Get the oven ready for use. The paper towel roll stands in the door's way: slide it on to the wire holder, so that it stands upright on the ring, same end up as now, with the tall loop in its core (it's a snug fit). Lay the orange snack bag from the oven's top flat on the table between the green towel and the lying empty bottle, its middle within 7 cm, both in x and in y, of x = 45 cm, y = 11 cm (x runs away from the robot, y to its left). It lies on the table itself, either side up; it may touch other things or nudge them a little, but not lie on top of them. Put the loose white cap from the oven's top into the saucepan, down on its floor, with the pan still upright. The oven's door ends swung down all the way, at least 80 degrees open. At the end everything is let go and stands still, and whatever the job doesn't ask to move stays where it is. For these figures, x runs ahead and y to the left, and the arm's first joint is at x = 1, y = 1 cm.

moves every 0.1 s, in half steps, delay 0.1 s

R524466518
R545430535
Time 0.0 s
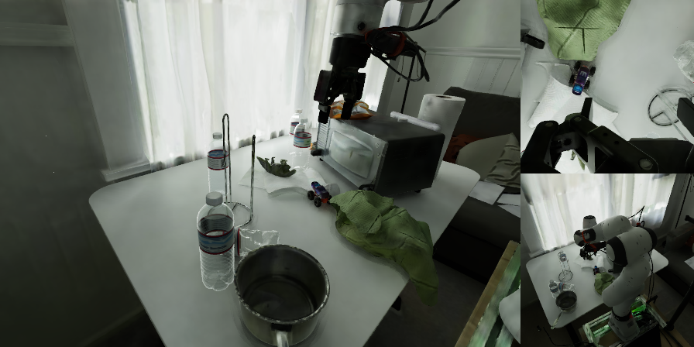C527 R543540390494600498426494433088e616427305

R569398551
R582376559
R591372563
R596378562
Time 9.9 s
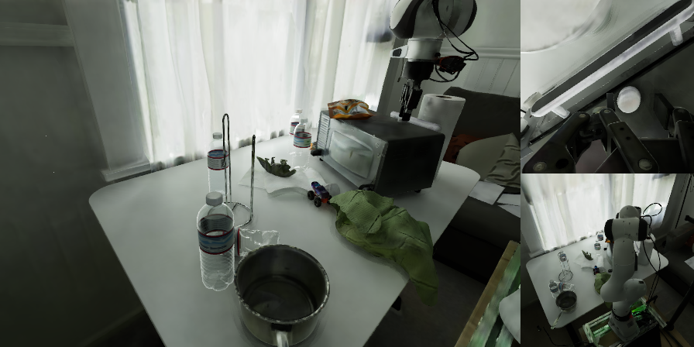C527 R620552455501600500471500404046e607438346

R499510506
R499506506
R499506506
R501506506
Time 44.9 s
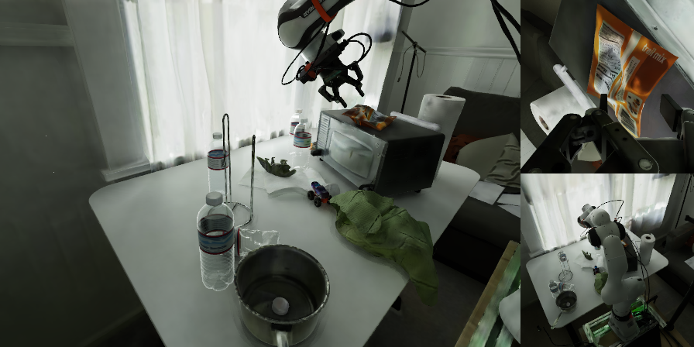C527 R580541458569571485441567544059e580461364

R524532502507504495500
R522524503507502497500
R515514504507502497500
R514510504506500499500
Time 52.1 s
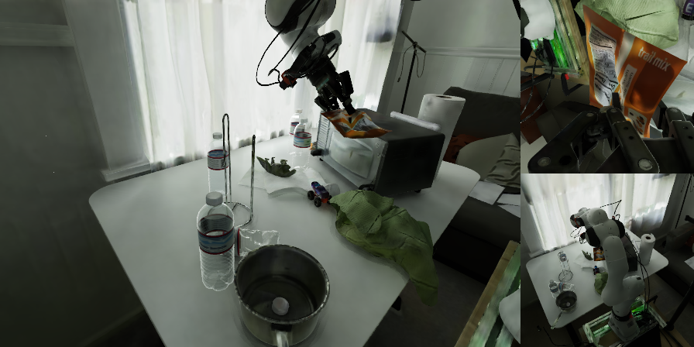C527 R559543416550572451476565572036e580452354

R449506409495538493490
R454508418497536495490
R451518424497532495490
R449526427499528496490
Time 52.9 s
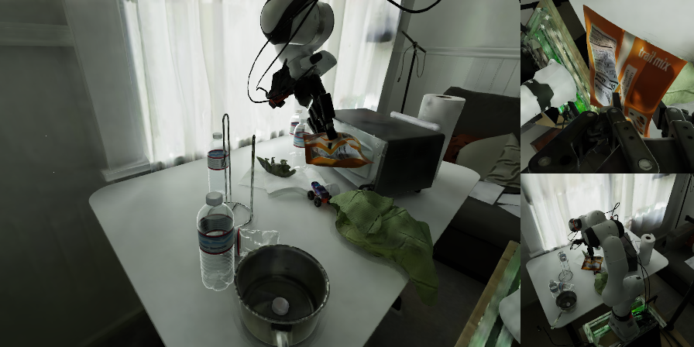C527 R546555398533571437499567574035e579451352

R449546452499524496490
R460538459499518496490
R457546463497518495490
R453552464497520495490
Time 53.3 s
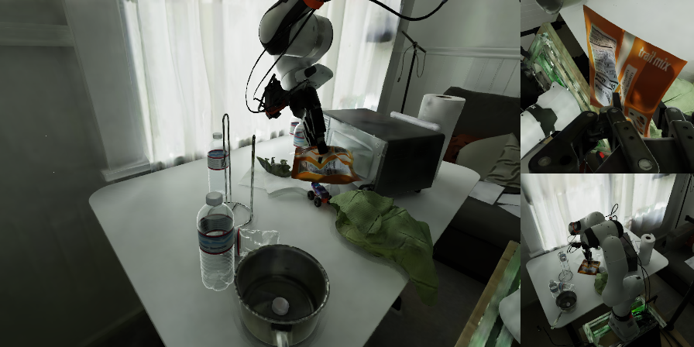C527 R540563393526571435506566575035e577452352

R447562461497522495490
R457550467497518495490
R457554467495516495490
R456558469496516497490
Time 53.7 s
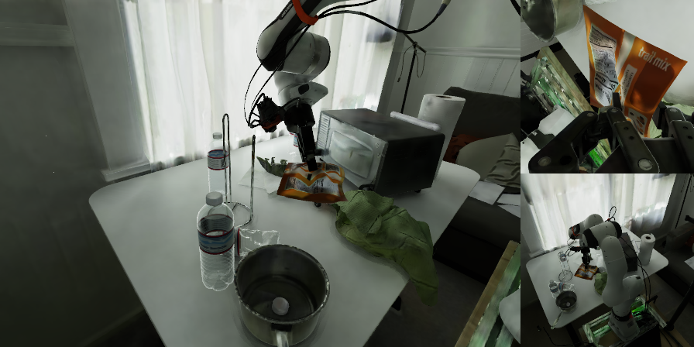C527 R534573389519571432514566574035e575454354

R452566468496518497490
R462548474496514497490
R473550480495508495490
R480548487494504497490
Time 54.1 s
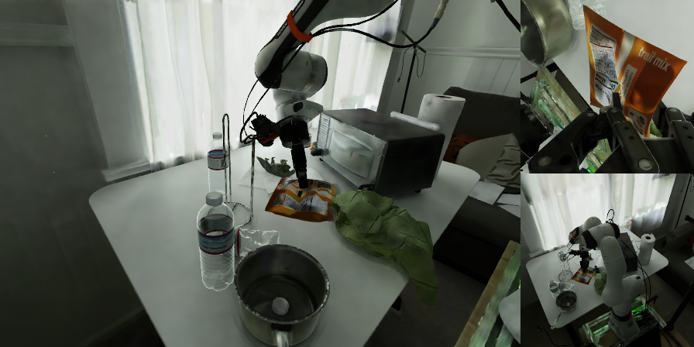C527 R530583387514571431520566572035e573458356

R481548489
R483544491
R483532491
R481524493
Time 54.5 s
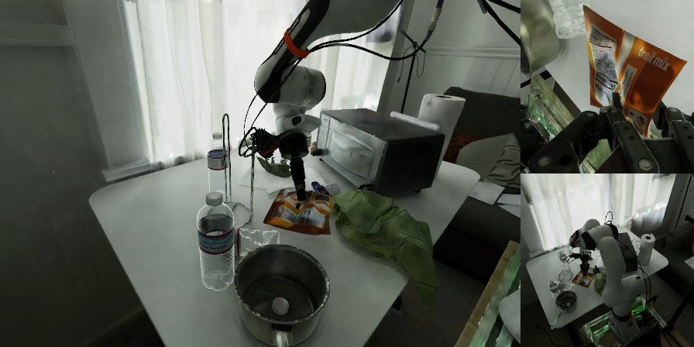C527 R531591386513571431522566572035e571461358

R481518495
R478514497
R478512497
R478512499496496499490
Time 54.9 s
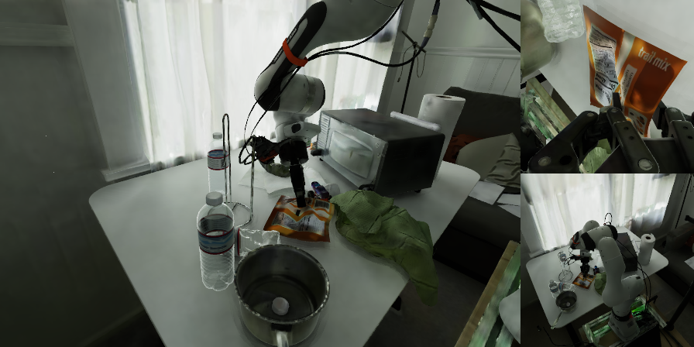C527 R531595385513571431523566572035e570463359

R480512499496496499490
R480514499496496501490
R480508499494496501490
R480502497494496501490
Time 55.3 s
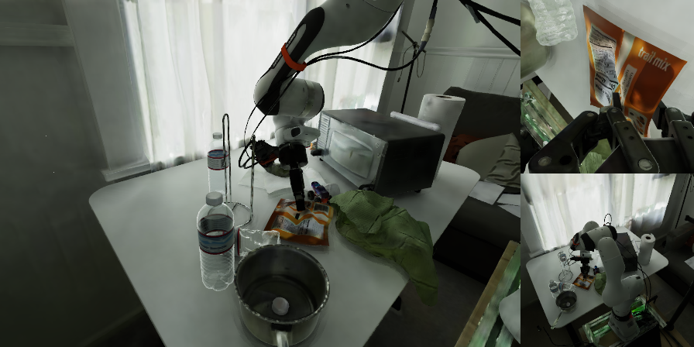C527 R531597385513571431523565572035e570465359

R480500497494496501490
R480500497494496501490
R480500497494496501490
R480500497494496501490
R482500497496496501490
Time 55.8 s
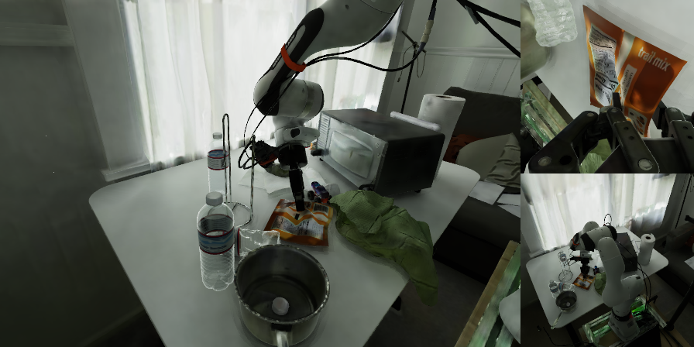C527 R530597385513571431523566572035e569465360

R486498498
R492498501
R496498501
hold
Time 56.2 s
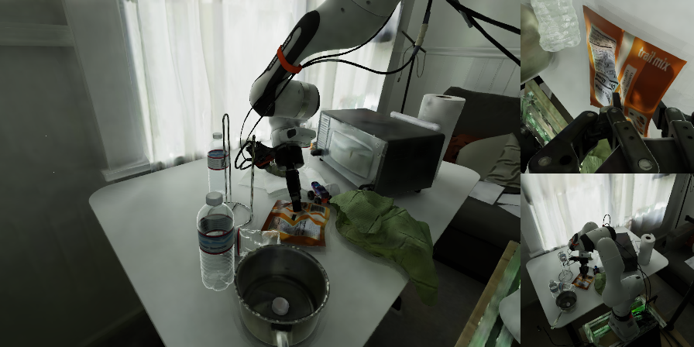C527 R528597385514570430522567571035e568467360

hold
hold
hold
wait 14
R500498500500500500514
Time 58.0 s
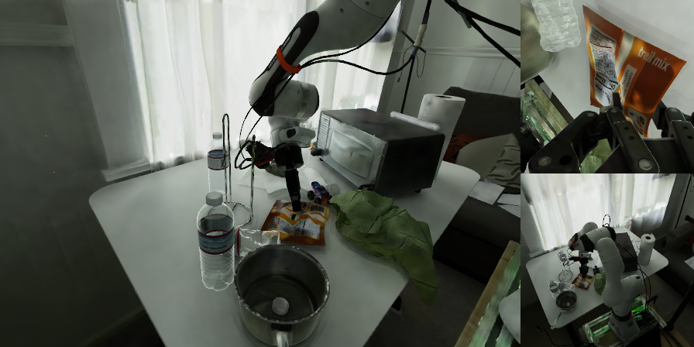C527 R528597385514570430521567571035e568467360

R500498500500500500509
R500498500500500500509
hold
hold
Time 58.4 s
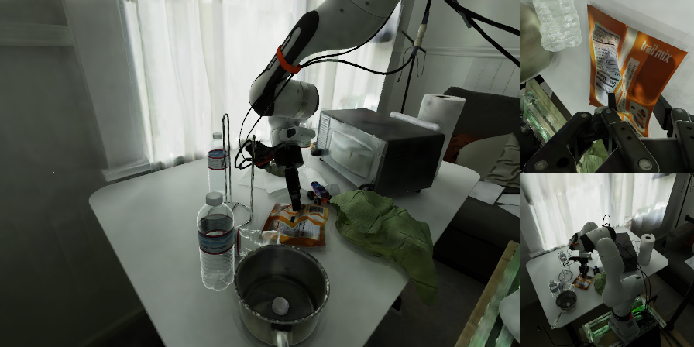C527 R528597385514570430521567571043e568467360

hold
hold
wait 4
R498488510500500500513
R497474522500500500513
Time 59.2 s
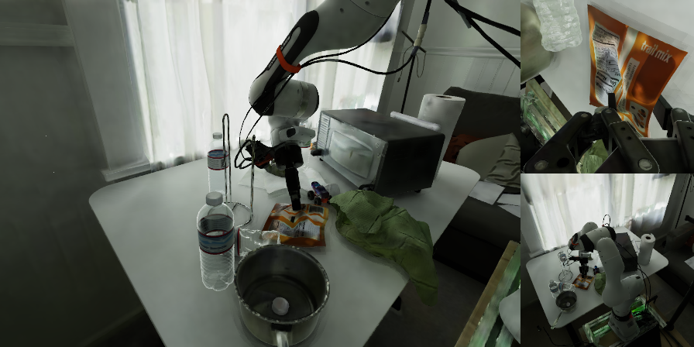C527 R528597385514570430521567571046e568467360

R495440542500500500510
R495410558
R505378559
R515358557
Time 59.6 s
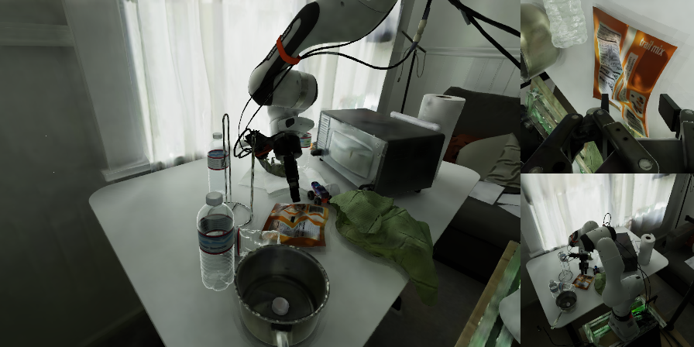C527 R527587392514570429521568571057e570465359

R531348549
R542346545
R558356545505502495500
R572368546509504493500
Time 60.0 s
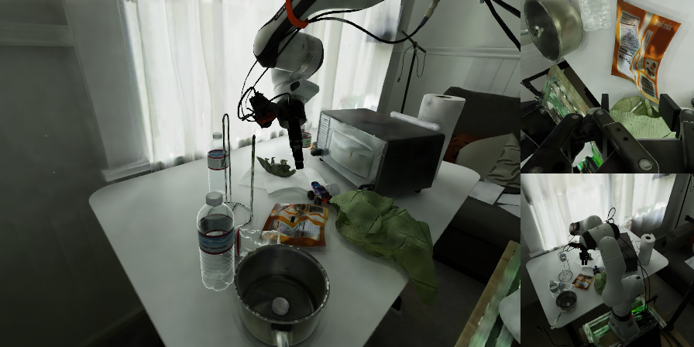C527 R530564399512570429520568570057e575458357

R594386549519510493500
R610398550528516492500
R611418540528518492500
R605436529526518492500
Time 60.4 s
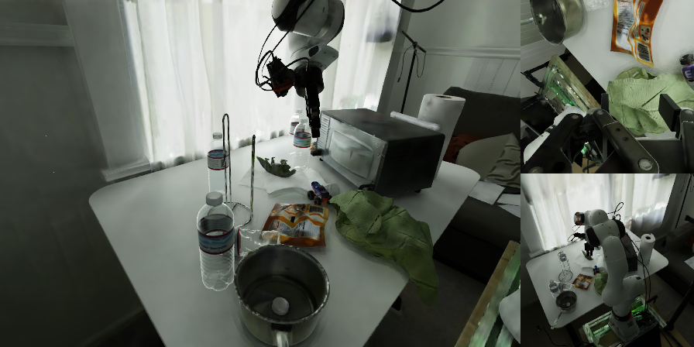C527 R542547408509576436524561575057e582449353

R596452523526518492500
R573472513521514493500
R571476513521512493500
R576472518524514492500
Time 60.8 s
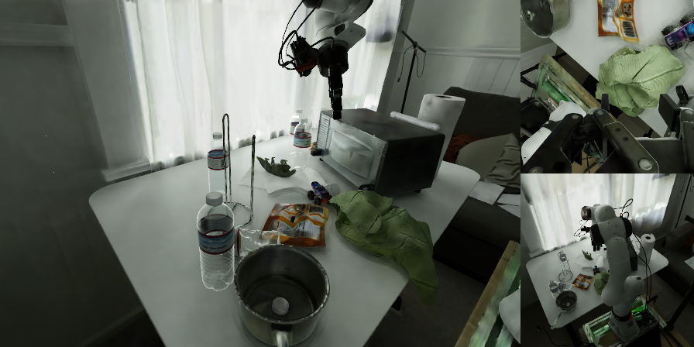C527 R554539412505582442530554579057e590442347

R583466523526514492500
R572470519521512493500
R574468520523514495500
R577468522523514494500
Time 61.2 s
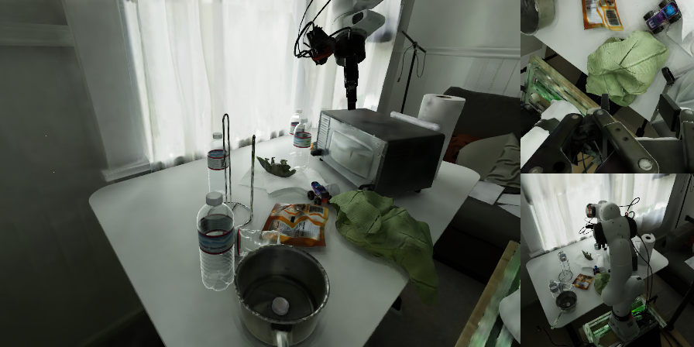C527 R563533416503586450535546582057e595437342

R585464525526516492500
R570472519521514493500
R572472521523514494500
R577474526525514494500
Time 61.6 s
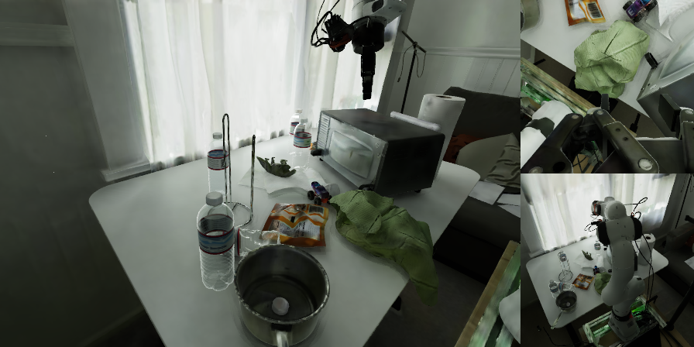C527 R574528421501591458540538583057e601434337

R584472531526516492500
R569478523521514493500
R573478526521514493500
R577480528521514493500
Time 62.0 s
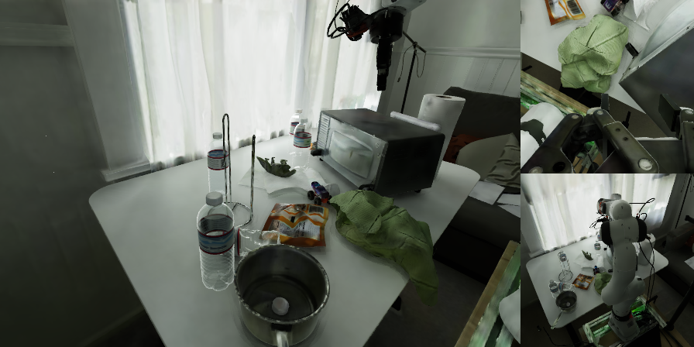C527 R584523425499594466546530584057e605432333

R586480534523514494500
R571484527519512493500
R573486528517510495500
R576488532517508495500
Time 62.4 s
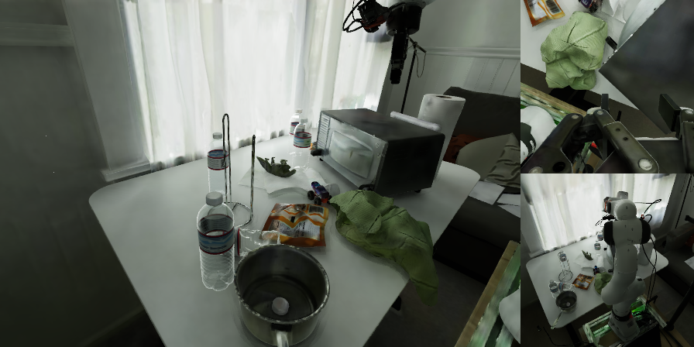C527 R594520430498596474551524583057e609431330

R587488538517508493500
R574492532513504494500
R576492534513504494500
R579492541513504494500
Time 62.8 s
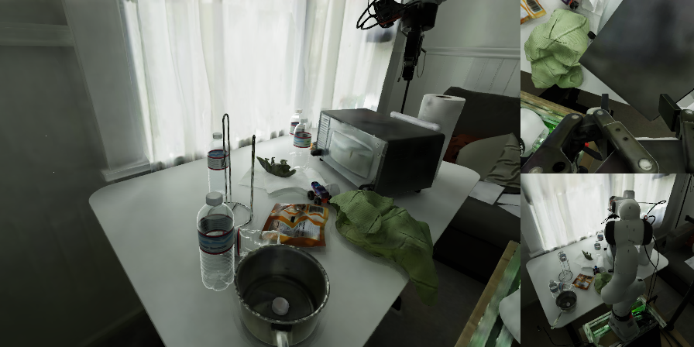C527 R604519434497598479555519581057e611430330

R590490548515504492500
R576492542513502492500
R580494547511502492500
R583498551511504492500
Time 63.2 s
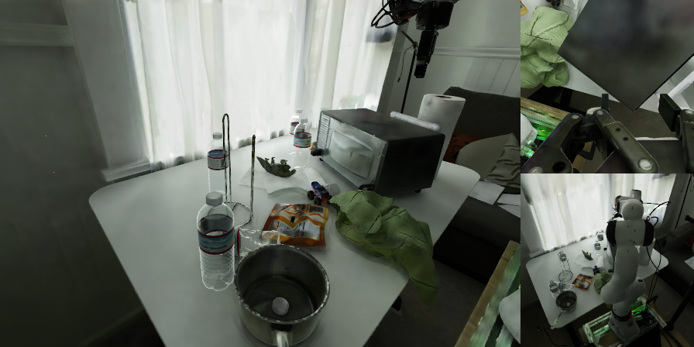C527 R615517439496599485557515581056e612431330

R592500561513504492500
R578502555511504492500
R578504555511504494500
R578504559511504494500
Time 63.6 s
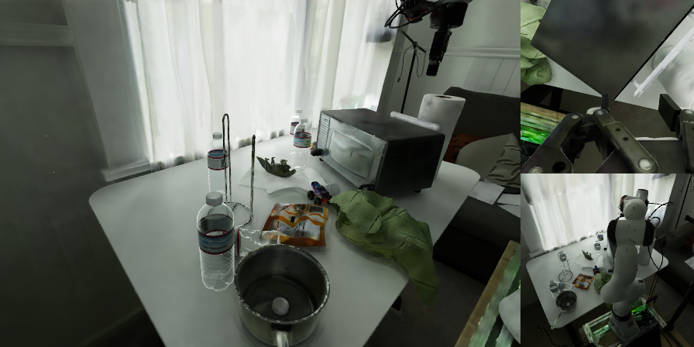C527 R626517444498599490559510580056e613431332

R583502562511506496500
R570502556509504495500
R564504555509504497500
R555504551509504497500
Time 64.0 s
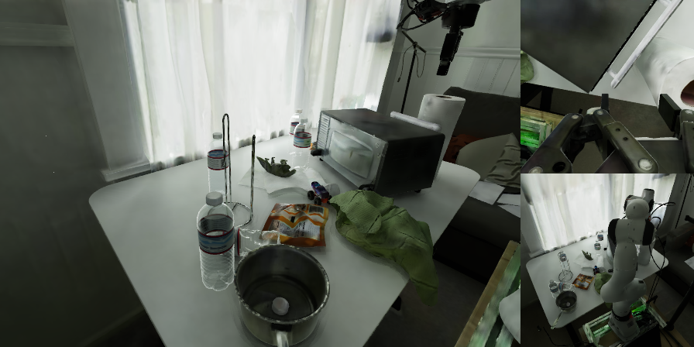C527 R637517449499600494562506579056e613433336

R549504548509504497500
R544504543509502497500
R539502538507502497500
R531502533507502497500
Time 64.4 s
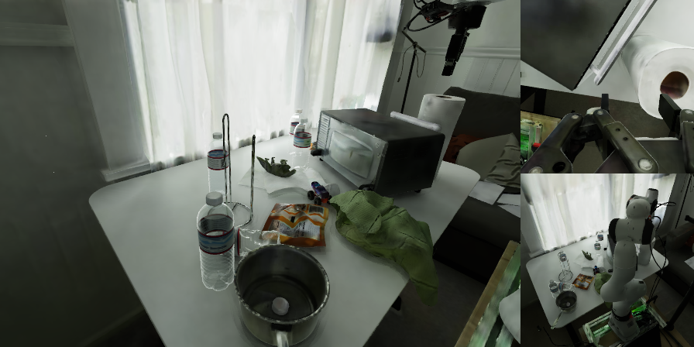C527 R643517453499600497563503578056e613434339

R528502531
R526504530
R526504530
R528504531504502499500
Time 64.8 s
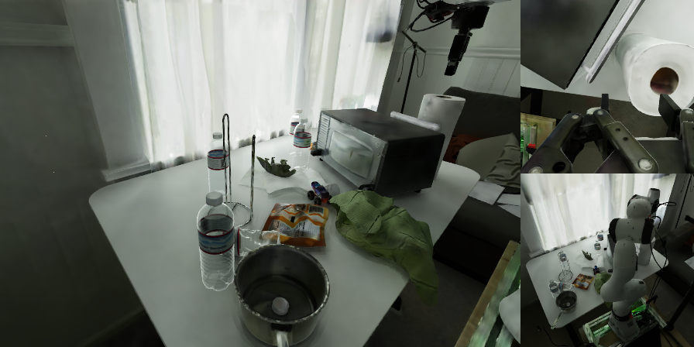C527 R646517455499600498563502577056e613435341

R524504528
R519504523
R513504520
R509504518
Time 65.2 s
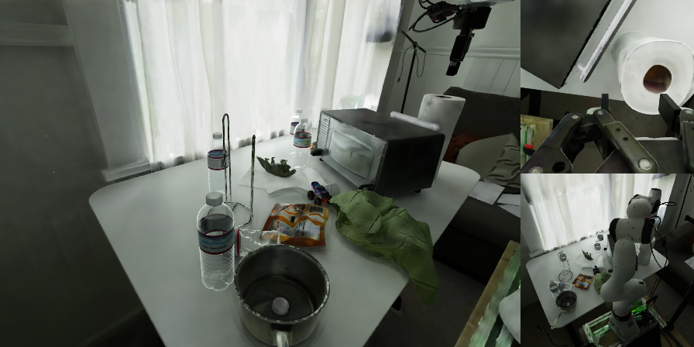C527 R648517456499600498564502577056e613435342

R507502517
R507502517
R507502517
R507504517
R507504517
R508504515
R506504513
R506502513
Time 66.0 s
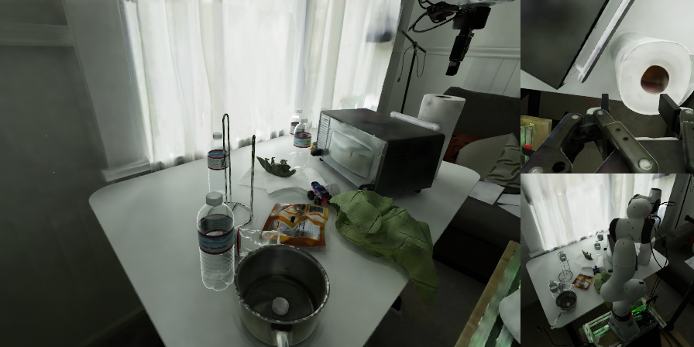C527 R648517457499600498564502577056e613436342

R506502511
R506502511
R506502511
R504504511
R504504511
R504504511
R504502511
R504502511
R504502511
R503502509
R503502509
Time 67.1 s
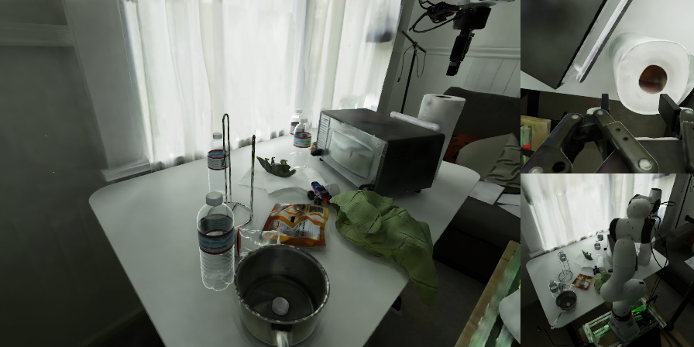C527 R648517457500600499564501577056e613436343

R501502508
R501502508
R501502508
R501502508
R501502508
R501502506
R501500504
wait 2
